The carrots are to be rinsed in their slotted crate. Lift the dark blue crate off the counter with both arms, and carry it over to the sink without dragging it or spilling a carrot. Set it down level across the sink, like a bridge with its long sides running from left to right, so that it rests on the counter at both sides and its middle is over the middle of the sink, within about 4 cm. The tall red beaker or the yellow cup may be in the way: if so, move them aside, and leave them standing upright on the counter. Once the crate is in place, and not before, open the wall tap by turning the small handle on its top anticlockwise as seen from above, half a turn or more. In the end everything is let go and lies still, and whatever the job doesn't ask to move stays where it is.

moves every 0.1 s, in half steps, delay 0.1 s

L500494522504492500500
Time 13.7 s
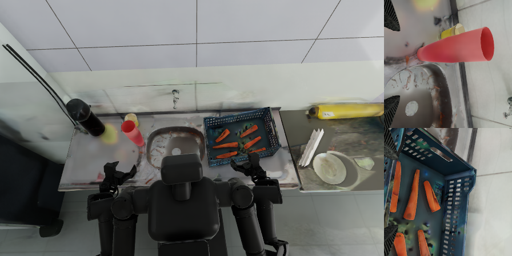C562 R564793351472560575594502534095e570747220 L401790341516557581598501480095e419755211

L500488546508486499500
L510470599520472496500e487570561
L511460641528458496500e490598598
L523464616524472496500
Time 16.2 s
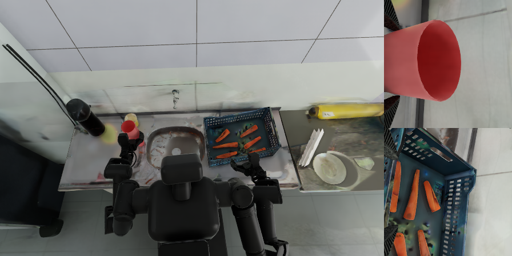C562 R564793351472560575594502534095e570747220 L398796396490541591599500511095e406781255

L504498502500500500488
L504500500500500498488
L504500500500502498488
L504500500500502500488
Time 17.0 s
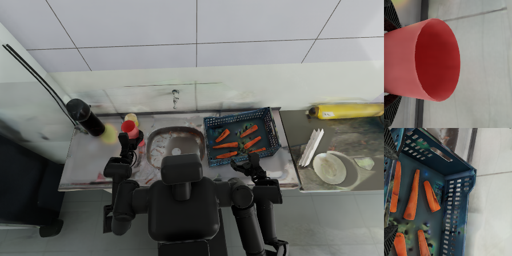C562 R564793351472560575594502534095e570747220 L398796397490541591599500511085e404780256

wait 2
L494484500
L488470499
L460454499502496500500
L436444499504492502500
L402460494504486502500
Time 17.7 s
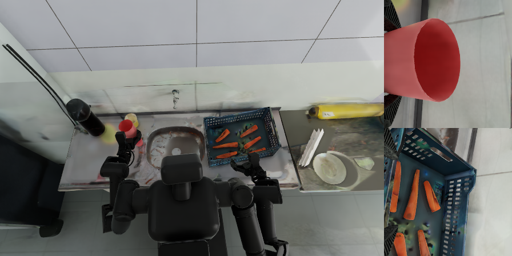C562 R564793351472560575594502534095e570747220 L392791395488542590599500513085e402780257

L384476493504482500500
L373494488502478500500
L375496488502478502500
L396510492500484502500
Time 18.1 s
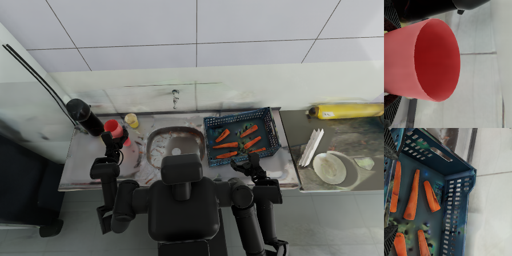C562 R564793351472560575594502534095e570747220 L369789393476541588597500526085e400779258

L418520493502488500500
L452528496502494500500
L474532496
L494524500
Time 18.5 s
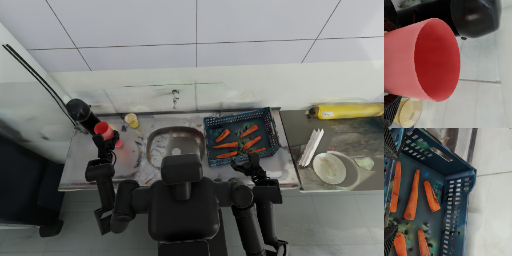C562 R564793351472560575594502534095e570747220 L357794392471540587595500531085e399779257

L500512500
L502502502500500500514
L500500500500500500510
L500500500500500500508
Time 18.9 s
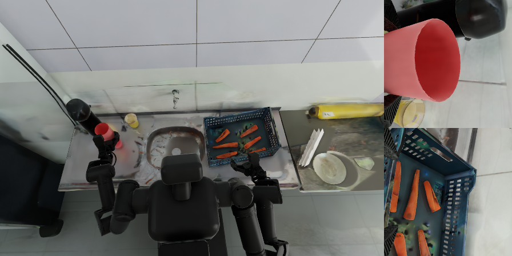C562 R564793351472560575594502534095e570747220 L357796392471541587595500531090e399779257

L500500500500500500505
hold
hold
hold
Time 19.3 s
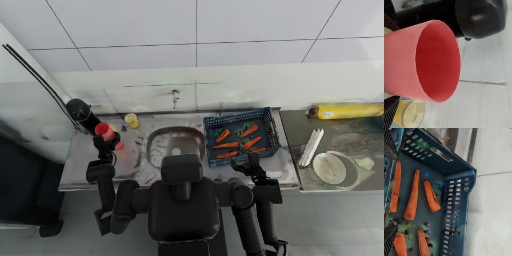C562 R564793351472560575594502534095e570747220 L357796392471541587595500531095e400778255

hold
L506490480
L513482461
L519470435
L525464418
L537466419496506498500
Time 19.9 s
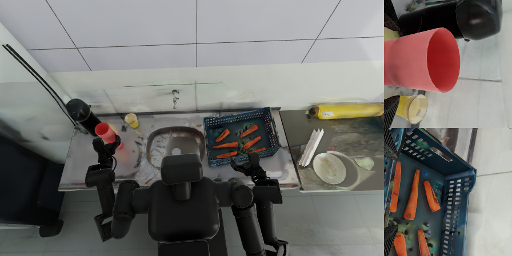C562 R564793351472560575594502534095e570747220 L361790381472541587595500531095e402777248

L548474428493512493500
L568484451483526487500
L589496469478538480500e443474507
L590492483478542480500e423472530
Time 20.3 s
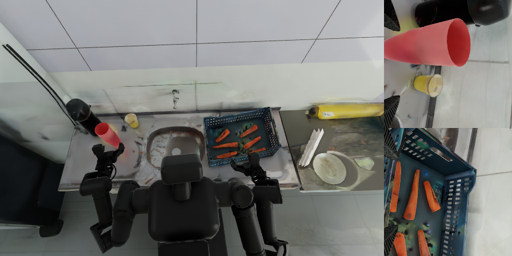C562 R564793351472560575594502534095e570747220 L375789370490551586598492516095e401774242

L592502483474544480500
L595500494475540482494
L600494500479534484494
L613490515485524489488e465496579
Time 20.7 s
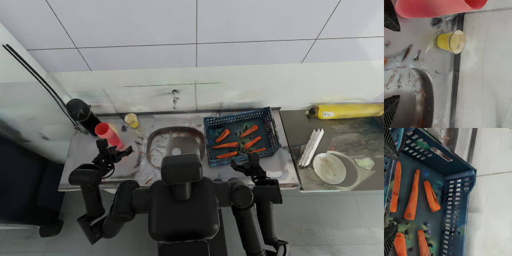C562 R564793351472560575594502534095e570747220 L397790367523565572597477489093e388770252

L618486528490514495488e461482563
L626494526488510499488
L633498523488510501488
L633498521488512503488e446448570
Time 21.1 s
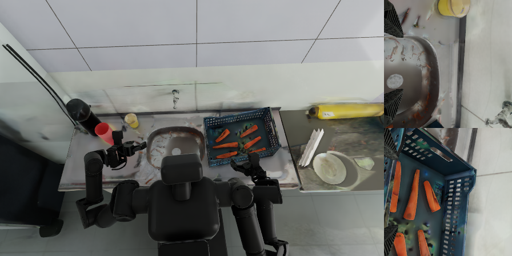C562 R564793351472560575594502534095e570747220 L421787372532570565595473483079e380767267

L635496519488512501488e462456591
L631496517490510503488
L635492521490510503491
L633492517490508503495
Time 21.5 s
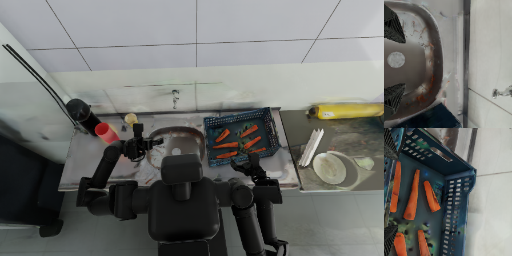C562 R564793351472560575594502534095e570747220 L450787376534576555594473480062e379763287

L629494513492504503500
L627502498492498503500
L623508488490494503500e570510576
L622512482490494505500e545478584
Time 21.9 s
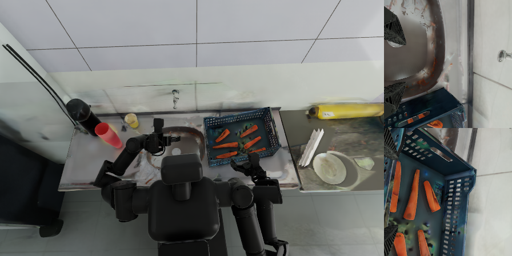C562 R564793351472560575594502534095e570747220 L472787378531580551595474484061e391766305

L614512483491492509500
L614512483491492509500
L612512485491494511500e558398623
L607512487491494511500e581396613
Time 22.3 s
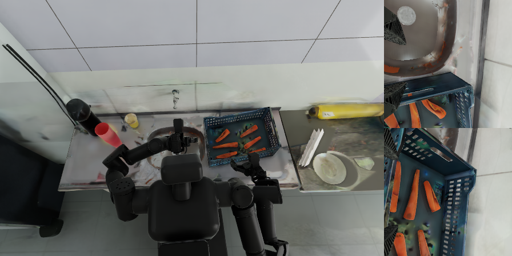C562 R564793351472560575594502534095e570747220 L496790374524585546597476494061e401757324

L603510492493492511500
L583510495495494510500
L565508493495496508500e577454538
L530506498498496506500e538468521
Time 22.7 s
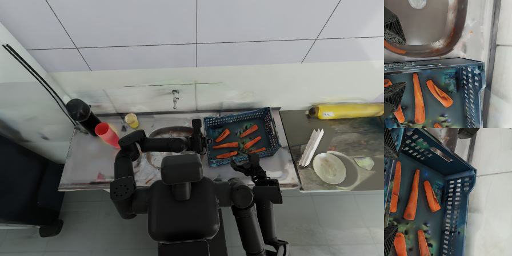C562 R564793351472560575594502534095e570747220 L517792371516590541598481502061e418742340

L508500503
L496502502
L496502502
hold
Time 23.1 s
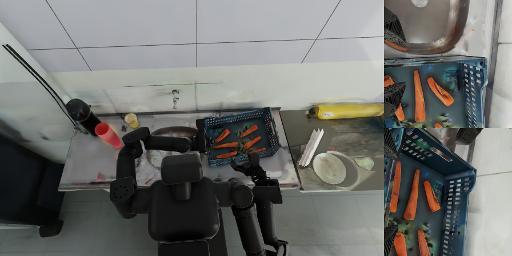C562 R564793351472560575594502534095e572749222 L518792371515590542598483502061e422739342

hold
R518498520494502498465
R537496541486504497465
R566480582483506493469
R586472605479508490483e638562706
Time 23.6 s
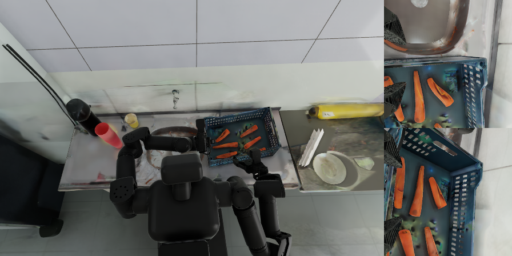C562 R571796355475570566595506530063e583754237 L518792372515590542599483502061e422739342

R596458626481508488500e634518728
R600458627479508488500
R597462620477508490500
R606472609473510488500e594356648
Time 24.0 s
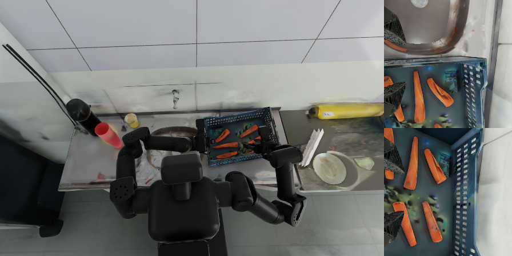C562 R589792377483583554597505523060e606750273 L518792372515590542599483502061e422739342

R617478588473512484500
R629480567474514478500
R635480547476514476500
R644482532478514474500e490248573
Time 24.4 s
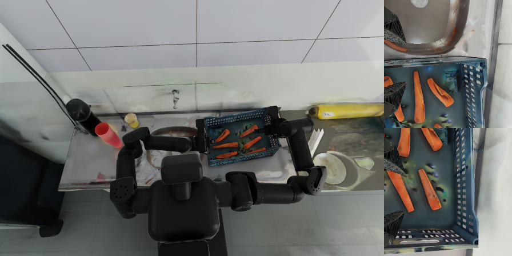C562 R607790391493591540599500516060e617724293 L518792372515590542599483502061e422739342

R612486509486512477500e480326549
R597510486491508485500e491456515
R589528471498508504500
R554520482507508513500
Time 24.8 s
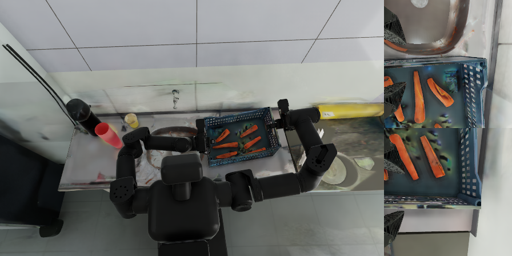C562 R631789392504594533599492509060e616698299 L518792371515590542599483502061e422739342

R521508490511506511500e504486470
R513502493517502515500e497434468
R534496481510502505500
R528498480
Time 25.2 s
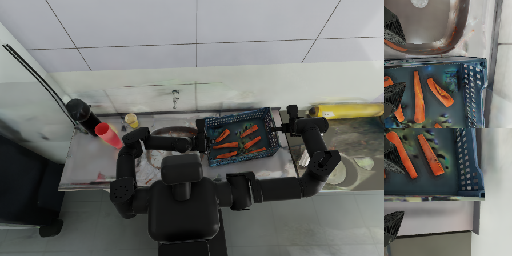C562 R634792390497591541600501506060e617698294 L518792371515590542599483502061e422739342

R500496498
hold
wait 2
R501516512 L502514504
R500532524 L505530510500498504500
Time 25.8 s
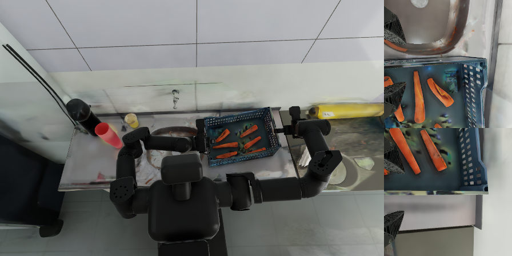C562 R636792390498591541600499506060e617699294 L518793372515590542599483502061e423739342

R495558532 L507550517e519488508
R493570536 L512560521500498504500e521486508
R485572535500502506488 L504558526502498504487
R479566536501502508488 L508552523500500502487
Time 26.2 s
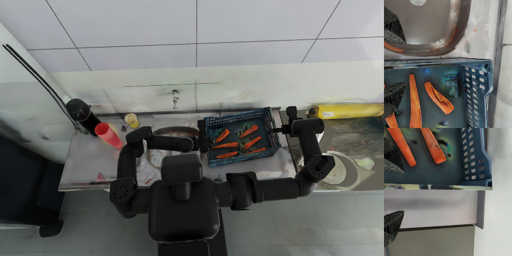C562 R638804395500592539600498506058e617715298 L519804376512590542599485504058e426739342

R481542535503500506490 L505538514500500500490
R490530519 L503524508
R495514510502500500460 L504512502500500500460e506486504
R498506502502500500460 L504504500500500500460e505484506
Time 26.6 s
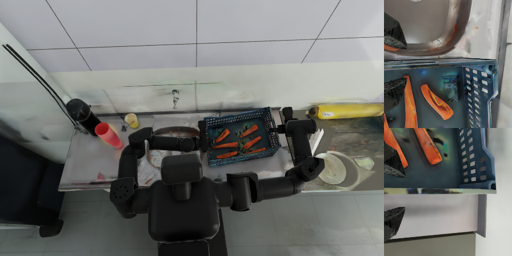C562 R636810399498591540600500506044e615726302 L520810378511590541599486504044e427740342

R500502498500500500460 L504496502502502500461
R502502496498500500479 L502498500500500500480
R504502498498500500491 L496500500500500502491
R504502500500500500491 L498502500500500500491
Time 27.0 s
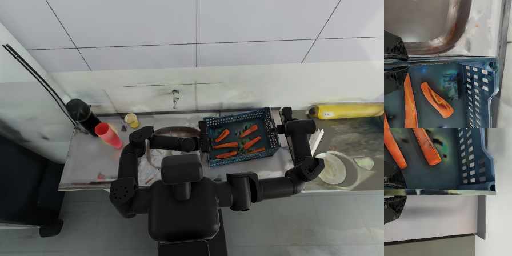C562 R635811400497591540600501506010e615726302 L520809379512590542599485503010e428738343

R504500500500502498491 L498502500500500500491
R504502500
R504502498
R504502498
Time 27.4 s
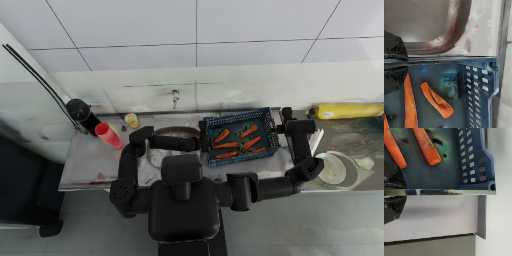C562 R635811400497591540600500506010e615726302 L520809379512590542599485503010e428738343

R504502498
R504502498
R504502498
R504502498
R504502500
R504494500 L500492500
R502484500 L500484500
R500466500 L502468500
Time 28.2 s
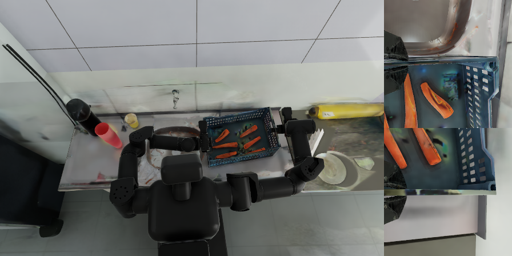C562 R634811399497592539600501506010e615725302 L520809378511591541599487504009e427737343

R504450504 L506450500
R497440508504500500491 L500440504e493456513
R487440507 L490442505502500500492e487448515
R468452501504498504491 L467452507504502504492
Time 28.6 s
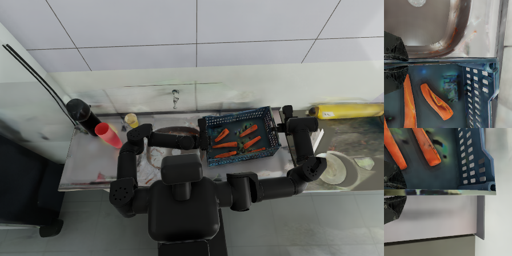C562 R632804398496592539600502506010e616722301 L518802378510591540599487505009e426733344

R450466498503498506491 L450466504504502504492
R439482491502498506491 L438478503502500504493
R437490489500498506491 L436482503502500504493e448462498
R447494488e503498488 L443484505502500504494e456456498
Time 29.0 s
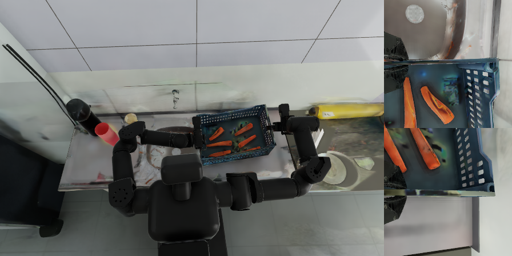C562 R621798397491591540600507506010e617718298 L506798377506592540600492504007e418727344

R443492491500498504491e503508488 L439486509
R435494491502498506490 L431488506504500504494
R429496488501500508490 L425492504502500506494
R458498493 L455492504e468462493
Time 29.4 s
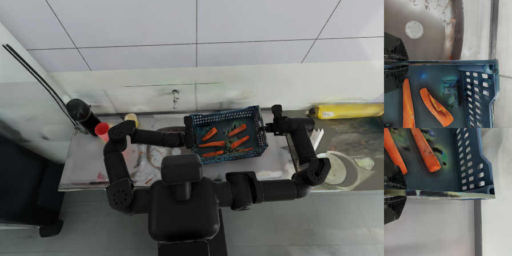C562 R606797394487591540599511506011e618719296 L491797378502592540600496504007e406721342

R456498494 L455494504e465458489
R442492495 L439490507504502502494
R426492494502500504490 L423492506
R454494498 L454494504
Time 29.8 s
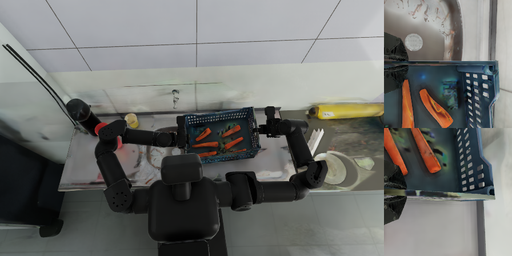C562 R595798392486591539599512506011e617724295 L480797377502592539600497503007e397715339

R456494498 L455492506502502500494
R442492497502502498490 L441492505e448474468
R426494494504502500490 L423492506504502500494e437474459
R456496496 L454492504
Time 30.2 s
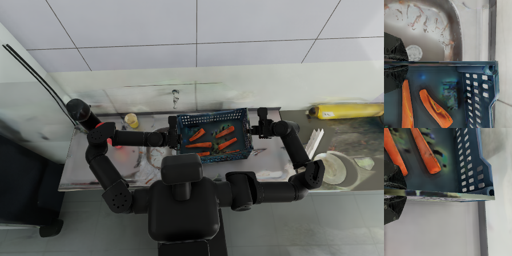C562 R585798390487591539599513505011e617725294 L470797377502592539600497502007e389713334

R456496496502502500490e502492502 L455492504
R444494495e502488506 L441494505502504500494
R429498488 L425494504
R456496494 L454492504
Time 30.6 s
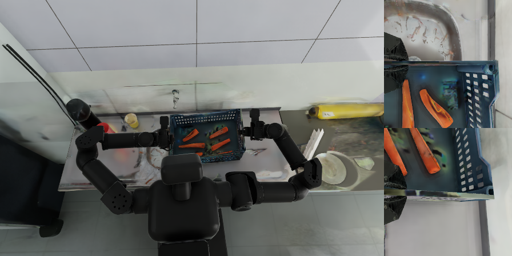C562 R572798388487591540599513503011e617726295 L457797377503592539600497500007e379711325

R456490498502500500490 L455490508
R444490497 L441492507504504498494
R426492496502502500490 L425494506
R452492502 L451492508e471508462
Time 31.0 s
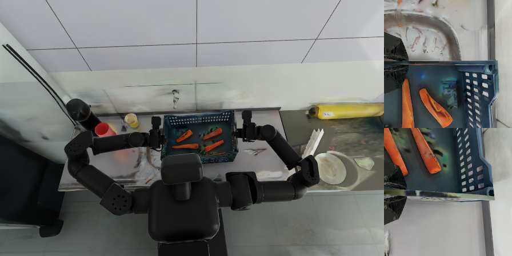C562 R561798385488591539599512501011e616729297 L446797376504592539600496498007e371710317

R452492504 L451494510e475512464
R440494499504502500490 L439498509504502500494
R424498494504502502490 L423502508
R450494500 L449496510
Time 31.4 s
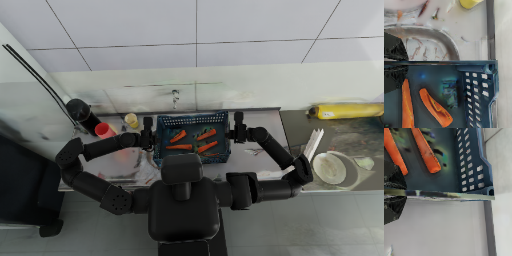C562 R550799384489591540599512500011e612736300 L435798376505592540600496496007e365711308

R450494502 L449496510502500502494
R440498499502502500490 L437498509
R422500494 L419500507504500500494
R448494500504502502490 L447498510
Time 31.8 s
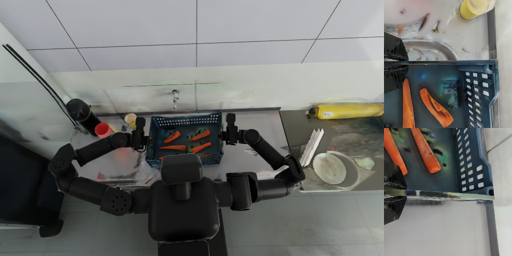C562 R541800382490591540599512499011e609743303 L426799376506592539600496495007e362711301

R452496500e486510521 L451498512504500502494
R452500500e486508525 L451500510
R450500496 L449502508
R460496501502500500490 L459498509
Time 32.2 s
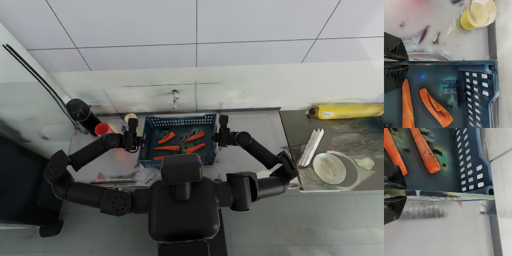C562 R532801381490591540599513497011e605748306 L416800376506592539600496494007e360712294

R466496501 L465496509e495510484
R470496502e496492520 L469496512502500500494
R476496502e503482518 L475498512
R484494503 L481496510
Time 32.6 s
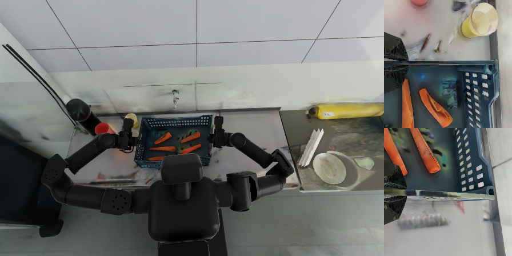C562 R525802380490591540599513496011e602750309 L410801376506592539600496494007e359713291

R486494503 L485494511
R488496503 L485494511
R490494505e505482512 L489492511
R490494503e507478515 L487492511504500502494
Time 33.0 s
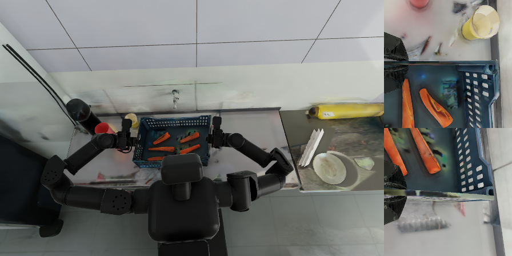C562 R523803379490591540599513496011e601749311 L407802376506592538600496494007e358713290

R492492505504500500490 L489492511
R490494505 L487494511
R492494505 L489494511
R494494503e503488510 L493492509
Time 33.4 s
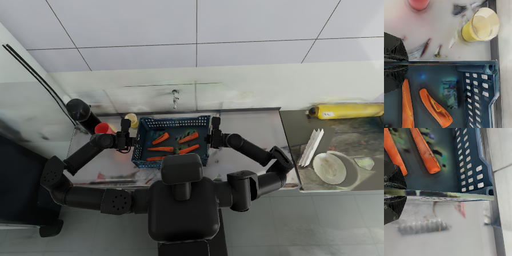C562 R522803379490591540599513496011e602747313 L406802376506592539600496493007e358713289

R496494506e503486508 L495492510
R500492506 L497492510
R500492506 L497492510
R500492506 L497492510
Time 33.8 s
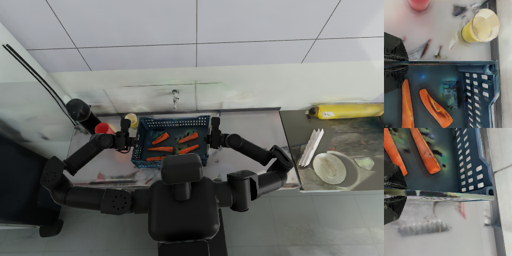C562 R521803379490591540599513496011e602746313 L406802376506592539600496493007e358713289

R500494504 L497492508
R500496502 L498494506
L498496504
L498498504
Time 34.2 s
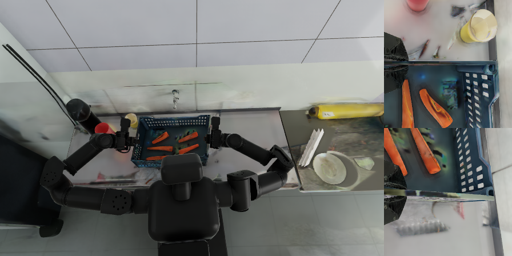C562 R521802380489590541599513497011e602746313 L406801377506592540600497493007e358713289

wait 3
R500506500 L498506502
R500514500 L498514502
R500526498 L498524498502500500494
R500534494500502500490 L497534492
R501534492 L499536488
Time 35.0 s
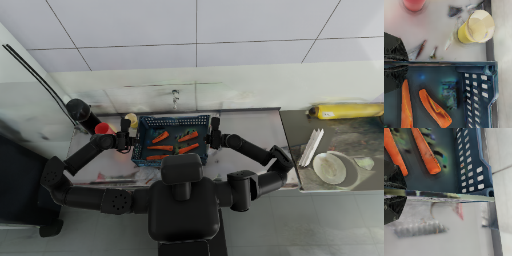C562 R521804381489590543599514497011e602747313 L405803378506591542600497493007e358714289

R503534492e504496500 L499534488
R502526496e504492502 L501526490
R506518498 L503522490500500500494
R504510500502500498534 L502514494500500500539
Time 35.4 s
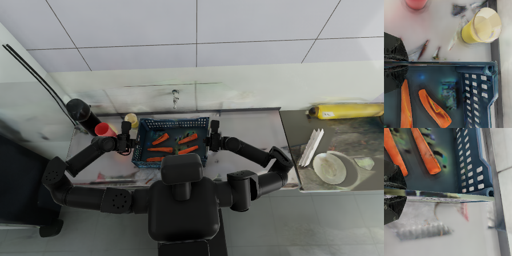C562 R520809379489590542599514497011e603747312 L405808378505590542600498493007e358715289

R504508498500500498534 L503510490498502498539
R502510494498500498529 L505508488496502498533
R501510492496500500513 L507508487496500498515
R499510492 L509508487
